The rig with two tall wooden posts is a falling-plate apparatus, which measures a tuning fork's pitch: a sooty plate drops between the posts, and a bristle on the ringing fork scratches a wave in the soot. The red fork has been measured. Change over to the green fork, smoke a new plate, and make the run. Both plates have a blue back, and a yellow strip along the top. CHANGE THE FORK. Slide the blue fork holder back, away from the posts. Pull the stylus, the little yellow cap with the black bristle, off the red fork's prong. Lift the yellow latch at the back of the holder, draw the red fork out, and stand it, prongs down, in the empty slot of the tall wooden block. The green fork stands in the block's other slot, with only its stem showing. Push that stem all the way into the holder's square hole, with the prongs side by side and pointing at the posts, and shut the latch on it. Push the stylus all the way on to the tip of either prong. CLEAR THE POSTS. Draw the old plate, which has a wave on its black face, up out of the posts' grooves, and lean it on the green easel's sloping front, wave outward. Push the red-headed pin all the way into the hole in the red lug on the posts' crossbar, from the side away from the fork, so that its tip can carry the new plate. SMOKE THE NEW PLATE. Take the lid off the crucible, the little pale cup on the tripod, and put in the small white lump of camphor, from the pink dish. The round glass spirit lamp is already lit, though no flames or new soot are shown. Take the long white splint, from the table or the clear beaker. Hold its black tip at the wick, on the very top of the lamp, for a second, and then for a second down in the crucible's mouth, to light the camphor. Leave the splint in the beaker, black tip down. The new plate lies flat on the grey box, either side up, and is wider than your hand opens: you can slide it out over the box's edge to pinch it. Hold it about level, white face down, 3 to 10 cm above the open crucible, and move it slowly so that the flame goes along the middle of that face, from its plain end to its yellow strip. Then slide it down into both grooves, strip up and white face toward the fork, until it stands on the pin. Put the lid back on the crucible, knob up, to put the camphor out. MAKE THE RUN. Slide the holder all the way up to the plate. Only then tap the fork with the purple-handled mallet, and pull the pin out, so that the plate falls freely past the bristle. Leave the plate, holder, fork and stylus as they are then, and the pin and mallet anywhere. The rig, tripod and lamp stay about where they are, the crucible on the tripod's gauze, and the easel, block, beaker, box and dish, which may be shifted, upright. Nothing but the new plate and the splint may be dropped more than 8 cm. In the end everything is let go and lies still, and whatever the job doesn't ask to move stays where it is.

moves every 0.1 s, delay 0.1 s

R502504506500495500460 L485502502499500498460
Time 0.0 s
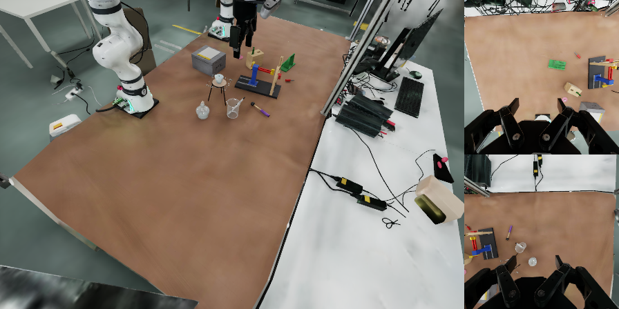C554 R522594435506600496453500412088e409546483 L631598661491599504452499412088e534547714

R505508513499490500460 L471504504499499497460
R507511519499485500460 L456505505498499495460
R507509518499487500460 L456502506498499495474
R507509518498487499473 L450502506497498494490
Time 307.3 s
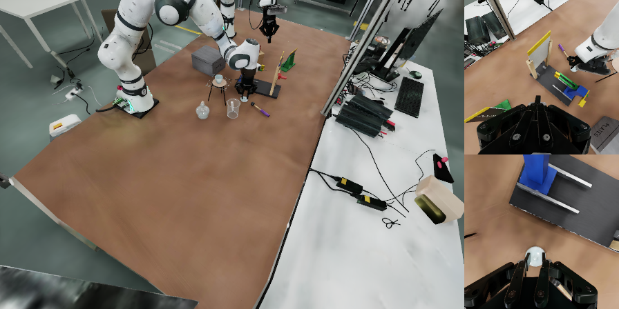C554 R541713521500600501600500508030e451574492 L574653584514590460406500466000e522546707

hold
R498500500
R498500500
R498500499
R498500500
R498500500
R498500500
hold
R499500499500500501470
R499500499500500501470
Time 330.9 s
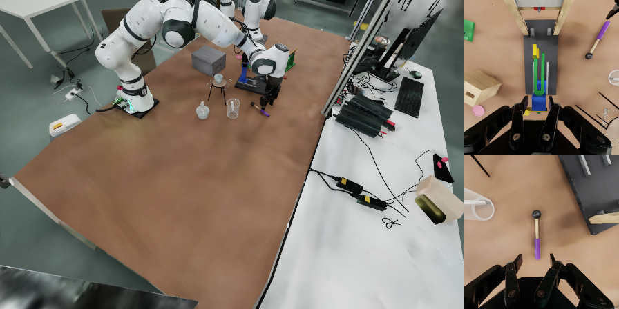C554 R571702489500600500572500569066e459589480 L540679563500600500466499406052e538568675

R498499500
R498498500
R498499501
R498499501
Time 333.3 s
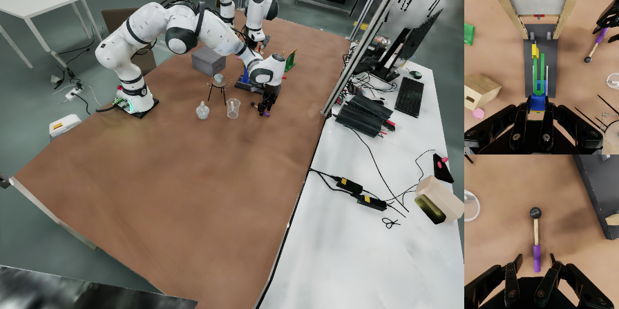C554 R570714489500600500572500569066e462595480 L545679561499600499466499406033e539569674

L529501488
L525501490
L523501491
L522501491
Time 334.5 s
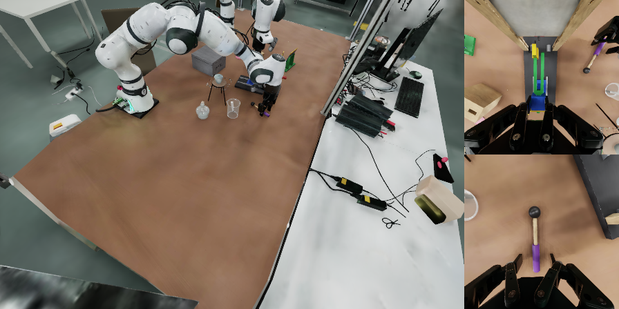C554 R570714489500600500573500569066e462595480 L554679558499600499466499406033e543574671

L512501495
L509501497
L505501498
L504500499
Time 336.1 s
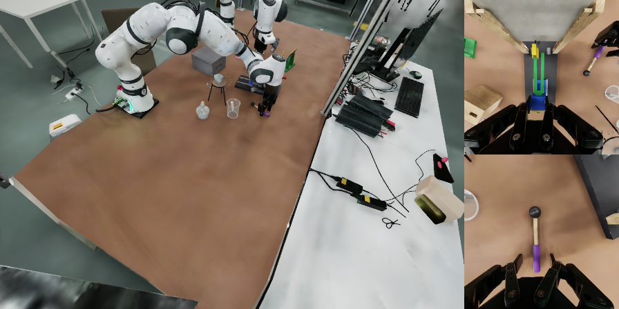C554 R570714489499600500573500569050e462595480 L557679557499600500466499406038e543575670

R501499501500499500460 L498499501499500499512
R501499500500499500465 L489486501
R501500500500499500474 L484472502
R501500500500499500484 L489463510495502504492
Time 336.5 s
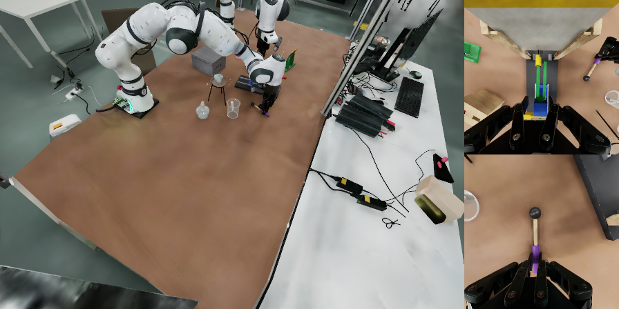C554 R570714489499600500572500569016e462595480 L561677556502600499468500405050e543574672

R501500500500500500485 L493459519490503507492
R501500500500500500485 L492467523489502509492
R501490500 L499479534487502510500
R501481500 L503489540486501510500
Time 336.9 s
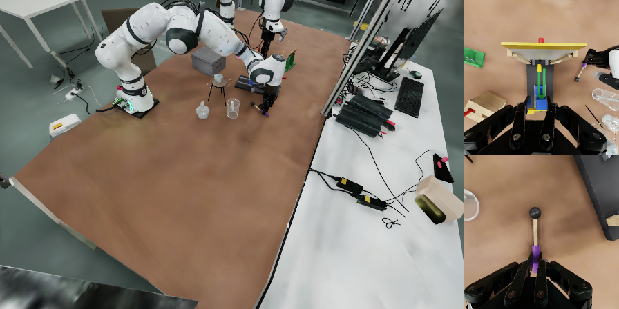C554 R570714489499600500572500569016e462595480 L567664558498599489466489407041e544568679

R501473499 L505494543484502511500
R499466502499503500490 L509497544484501511500
R496461505498505500490 L512498544483501510500
R495460508498508501490 L513499541484500509500
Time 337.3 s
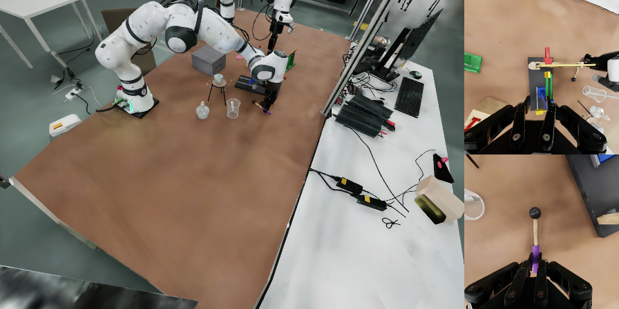C554 R571706489500600500572500569016e461592481 L577661566488595473466470411041e548561691

R492460513498513501490 L515502535483500509500
R491462518497516501490 L517504529483500509500
R490465521497518501490 L518506523484499508500
R489468523497519501490 L520509513484499508500
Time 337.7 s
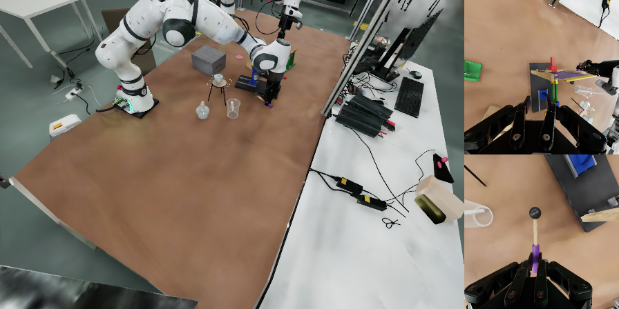C554 R571695493499600498580502560016e459587483 L589660575481588458467453418041e552560701

R489470522496520501490 L521512501483499509500
R489473518496520501490 L518514492483500510500
R490474517496520500490 L517517479483500511500
R491475517497520500490 L517516467483499511500
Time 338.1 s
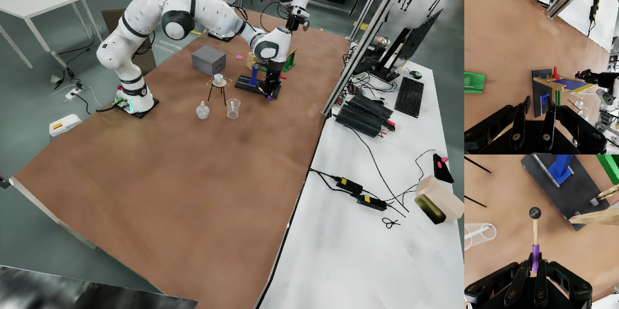C554 R570688500498600494589505546016e457583487 L601663579477582447469442425041e560564706

R492475517497520500490 L518515458483499511500
R493481512498515500490 L508509463486499510500
R495481513497515500490 L501510457487499509500
R495480515497517499490 L495511451488499508500
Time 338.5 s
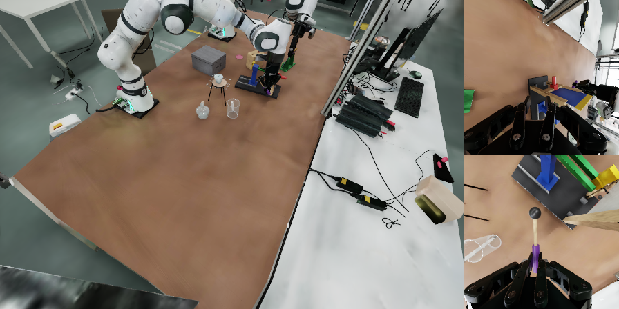C554 R568682504496600491595506531016e456581491 L610669571471573438473432432041e571576705

R495479517497519499490 L491510448489499508500
R495478519497519499490 L484512444491499507500
R495478519497519499490 L480515443492498506500
R495478519497519499490 L476516442493498505500
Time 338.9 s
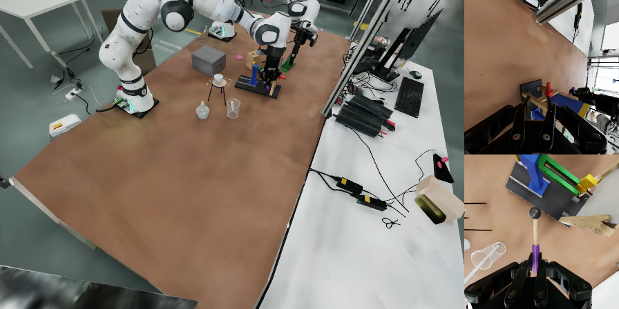C554 R567677509495599489598507517016e455580494 L610673561468568434475427437041e575585700

R496483514498515499490 L478512453494498504500
R496481518497518498490 L482505467495498503500
R496480520496521498490 L488500480496498503500
R496482518497518498490 L491496489497498503500
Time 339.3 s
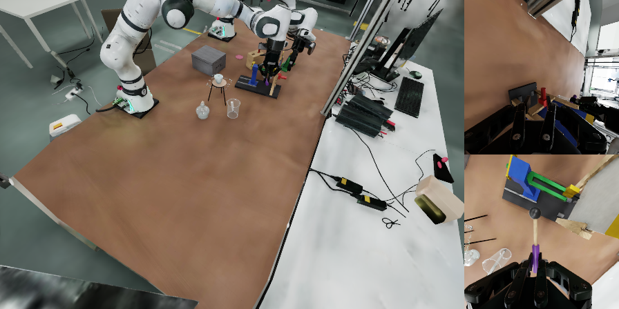C554 R566673513494599486600506502016e455580498 L606677551467566432476425439041e576591693

R496483519497518498490 L491495492497498502500
R496485518497517498490 L488495492497499503500
R496486517497517498490 L486495492498499503500
R498489514498514498490 L486496492498499503500
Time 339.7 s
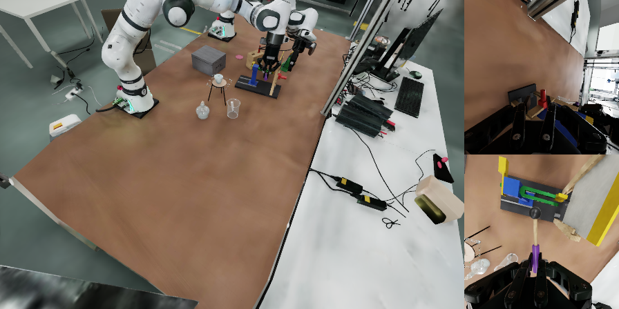C554 R565669519493598482599504485016e454580501 L606676550467565431476424439041e576592693

R499492513498513498490 L488497494498499503500
R499495512499512498490 L492499497
R499497512499512498490 L496500500
R500499513499512498490 L499500502
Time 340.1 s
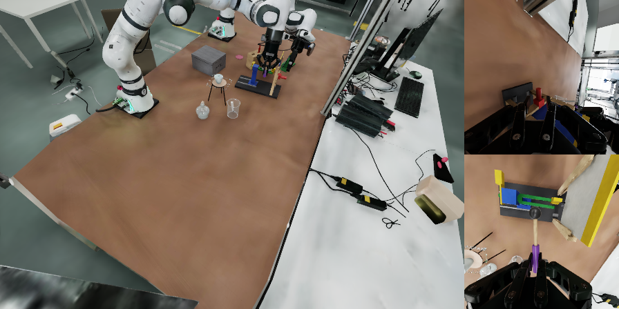C554 R564667521493598481597502476016e454580504 L604676548467563430478423440041e576592692

R500499514499512498490 L501500502
R501499514499511498490 L501499503
R502500511499509499490 L501499503
R503501508500507499490 L501499503
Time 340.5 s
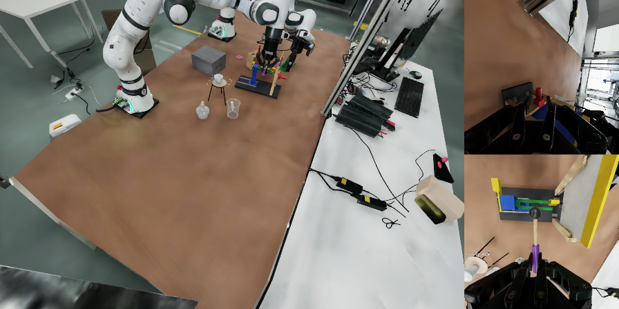C554 R563666523492598480595501470016e454580505 L604676548467563430479423440041e576592693

R504501506500505499490 L500499502
R504502505501504499490
R503501505501504499490
R503501505501503499490
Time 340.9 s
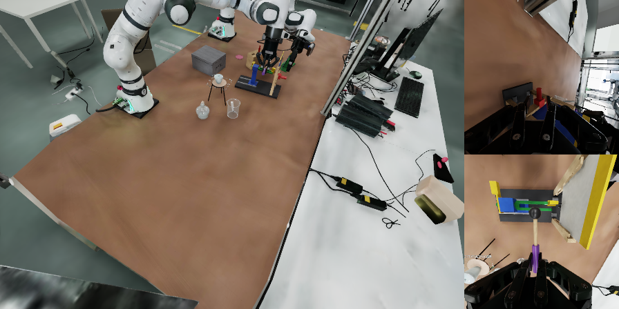C554 R563667524492598480595501467016e454581506 L604676549467563430479423441041e576592693

R502500504
R501500502
hold
hold
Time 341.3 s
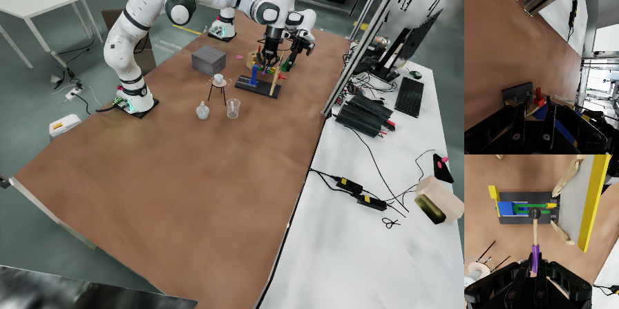C554 R564667525492598480594500466016e455581507 L604676549466563430479422441041e576592693

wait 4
L497507494
L494512489
L492516484
L493518482
L496518481
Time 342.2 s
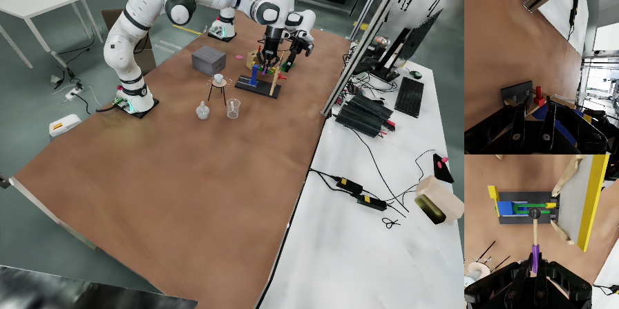C554 R564667525492598480594500466016e455581507 L601678548465563431478423440041e576593692

L500517480
L503514481
L504513481
L505513481
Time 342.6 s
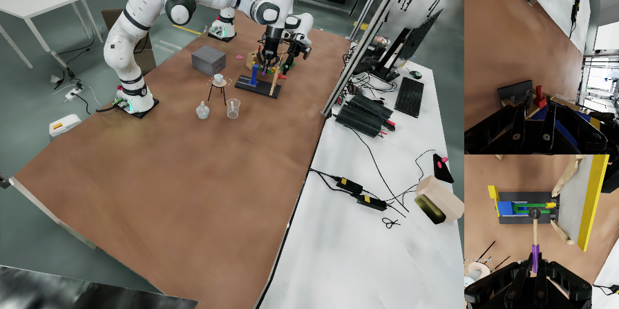C554 R564667525492598480594500466016e455581507 L599681545465563431478423440041e575595689

L505511483
L505511483
L505511483
L506510485
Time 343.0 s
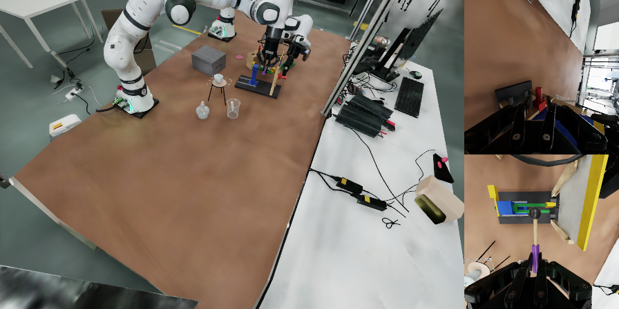C554 R564667525492598480594500466016e455581506 L598682544465563431478423440041e575596688

L507509486
L507508487
L507507488
L507507489
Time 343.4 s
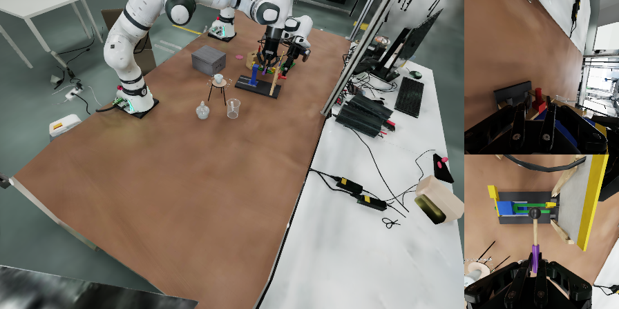C554 R564667525492598481594501466016e455581506 L598682543465563431478423441041e575597687

L506507489
L506506490
L505504492
L505502495
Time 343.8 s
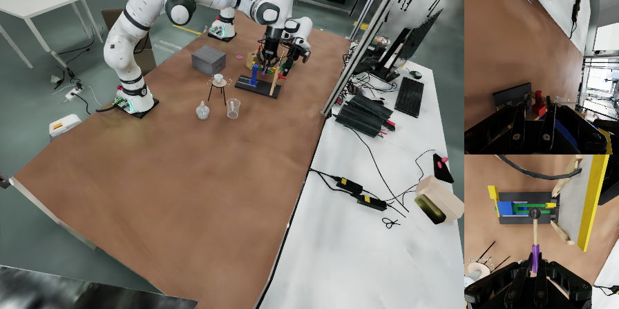C554 R564667525492598481594501466016e455581506 L599684540466563430479422441041e575599685

L504500499
L503499501
L501498503
L499499503
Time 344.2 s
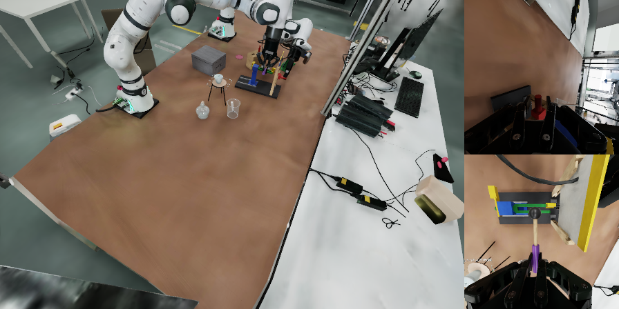C554 R564667525492598481594501466016e455581506 L600684539467563430478422441041e575600684

L498499503
L498499503
L498499503
L498499503
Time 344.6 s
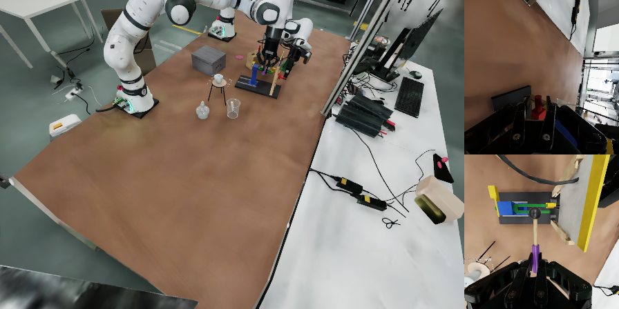C554 R564667525492598481594501466016e455581506 L600684539467563430478423441041e575600684

L498499503
L498499503
L498499503
L498499503
L498499503501500500460
L498499503501500500460
L498499503501500500460
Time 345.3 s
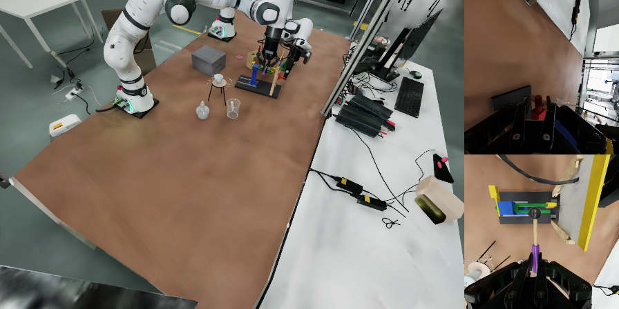C554 R564667525492598481594501466016e455581506 L600685540467563430479423440025e575600684

L499498502501500500475
L499498502500500500483
L499498502500500500484
L499498502500500499483
L499498502
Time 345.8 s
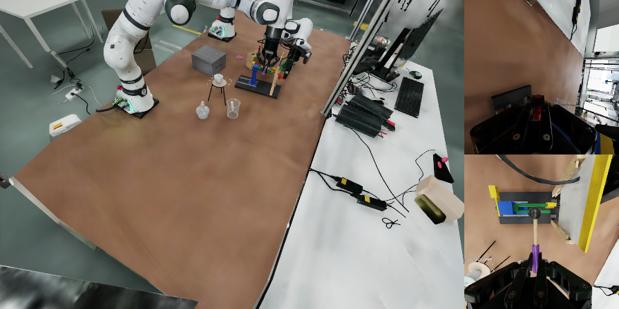C554 R564667525492598481594501466016e455581506 L600685540467563430479423440016e575600685

L499498502
L499499502
L499499501
L498499500
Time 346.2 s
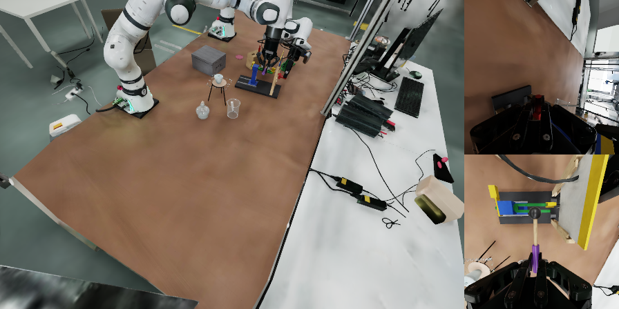C554 R564667525492598481594501466016e455581506 L600684540468564430478423440016e575599685

L498499499
L498499499
L498499498
L498499498
L498499498
L498499498
L498499498
L498499498
L498499498
L498499498
L498499498
L498499498
R500515501 L498499499
R500530503501500499490 L499499500
R500544503 L500499501
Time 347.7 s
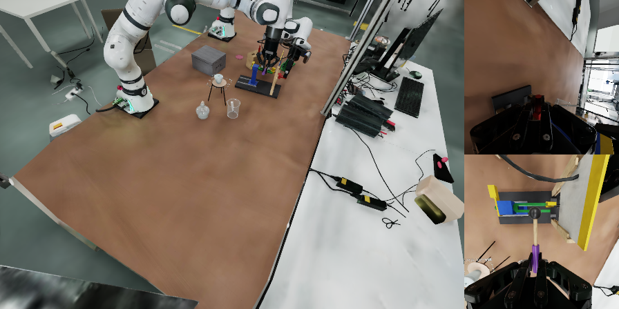C554 R564669525493598481594500467016e455581506 L600684541468564430478423440016e575599685

R500542502502501500490
R500529501
R501516501
R502495503
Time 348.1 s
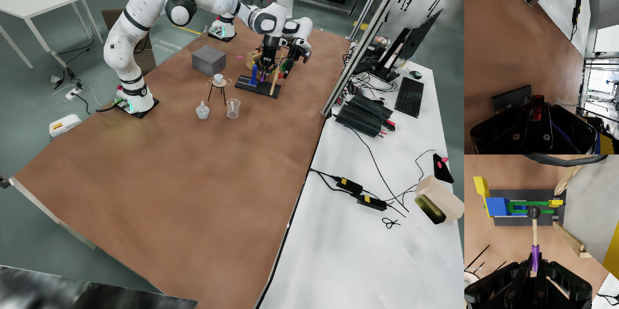C554 R564677525494598482595500467016e455582506 L600684541468564430478423440016e575599685

R502478503
R502476503
R501467503
R500466503
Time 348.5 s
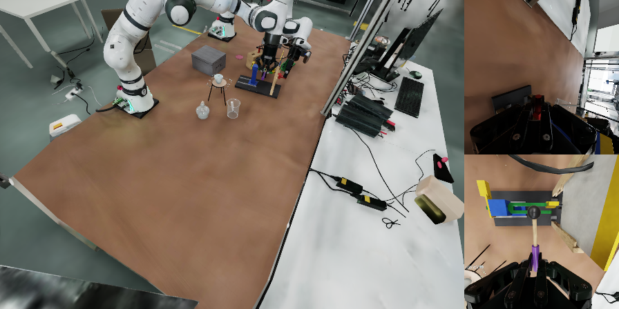C554 R565672525495598482594499467016e455581506 L600684541468564430478423440016e575599685

R499467503
R499474503
R499484503 L502499500
R498493503 L505499499
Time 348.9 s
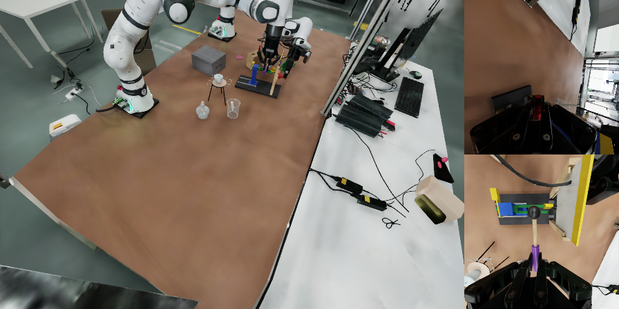C554 R565663525495598482594499466016e454580506 L600684541468564430478423440016e575599685

R498498503 L509499498
R497500503 L512499497
R498500503 L515499496
R498500503 L517499494
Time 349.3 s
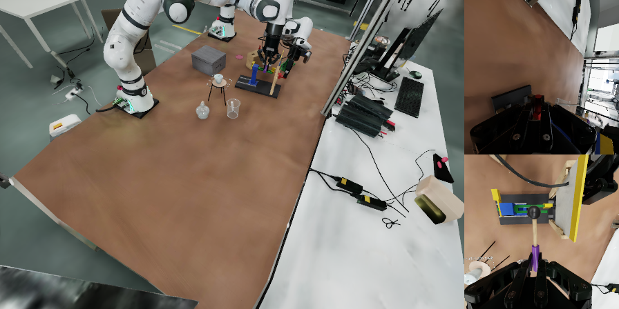C554 R564663525494598482594499466016e454579506 L600684541466564431478423440016e575599685

R499499503 L520499492
R501500503 L523499490
R502501502 L523500488499498499490
R503503501 L523500487499497498490
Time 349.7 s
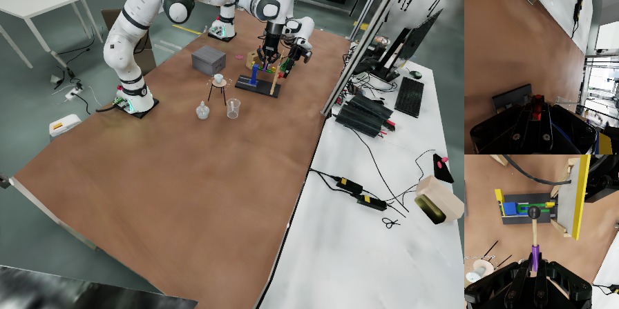C554 R564662526493598483594501466016e454580506 L601684542464564432477424439016e575599685

R503504501 L522500487498496498490
R502503500 L522500487498496498490
L522500487498496498490
L522500487498496498490
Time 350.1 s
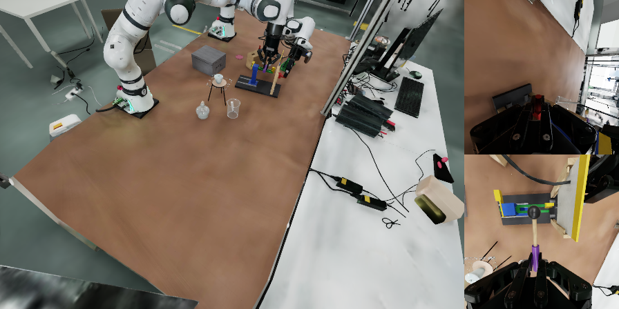C554 R565663526493598483594501466016e454581506 L601684542464565433477424439016e574600685

L522500487498495498490
R499498500 L522499488498495498490
L522499488497495498490
L522499489498495498490
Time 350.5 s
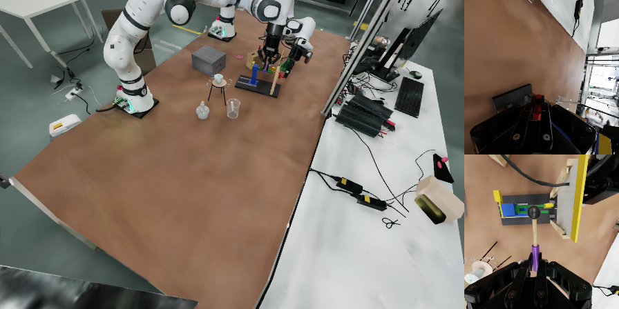C554 R565663526493598483594501466016e455581506 L601684541464565433477424439016e574600684

L521499489498495498490
L519499490498495498490
L516499492498496498490
L512499493499497498490
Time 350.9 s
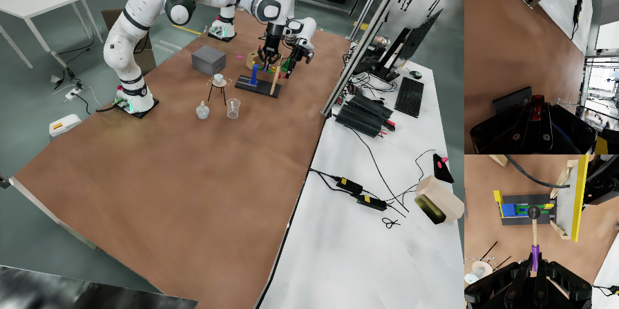C554 R565663526493598483594501466016e455581506 L605684539466564431478423440016e574602683

L507499496
L503499498
hold
hold
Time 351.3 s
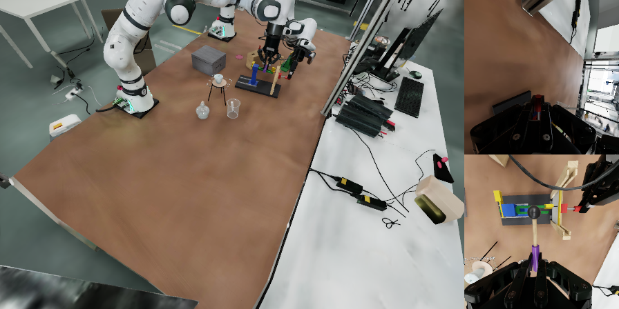C554 R565663526493598483594501466016e455581506 L607684538468564430478423440016e574603682

hold
hold
L498499501
L498499501
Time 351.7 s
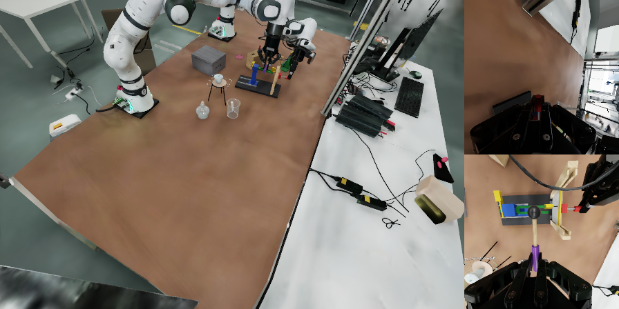C554 R565663526493598483594501466016e454581506 L607684538468564430478423440016e574603682

L498499501
L499499501
L499499501
L499499501
L498499501
L498499501
L498499501
L499499502
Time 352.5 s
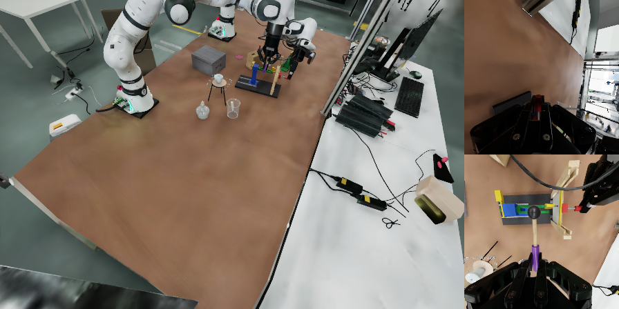C554 R564663526493598483594501466016e454580506 L607684538468564430478423440016e574603682

L498499502
L499499502
R496512492501500499490 L501499500
R492524484502500498490 L504499499
R488534477504500498490 L507499498
R487529477504501498490 L508499498
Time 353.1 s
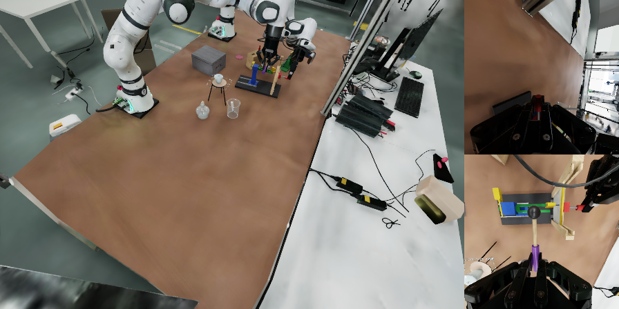C554 R563668524494598484594500466016e453578504 L607684538468564430478423440016e574603682

R485529476504501498490 L511499497
R484529477505500498490 L514499496
R483532478506499498490 L516499495
R486525483505499498490 L515499495
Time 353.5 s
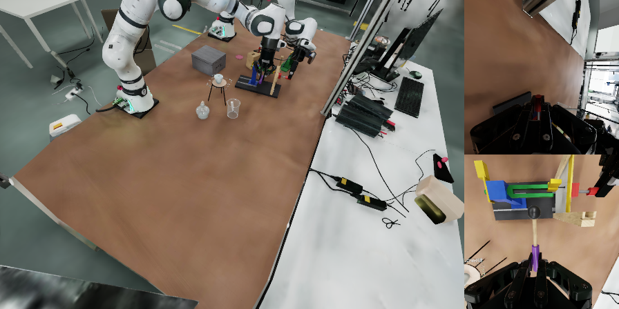C554 R559678516495599487594500466016e451574500 L608684538468565431477424439016e574604681

R486526482505500498490 L516500495
R486528482506500498490 L516501496
R485532480507500497490 L515506498
R489525483506500498490 L513511501
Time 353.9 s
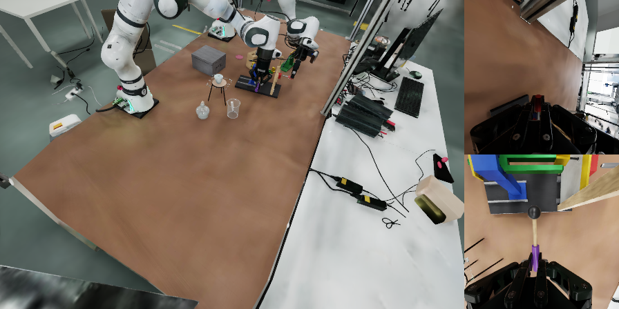C554 R555687510496599491594501465016e449572497 L611681536470564429479423440016e573605680

R488526482505500498490 L513514508505503498490
R488527482506500497490 L513516515510504496490
R488530481506499497490 L513515521514505494490
R490524485506499497490 L511511519512504494490
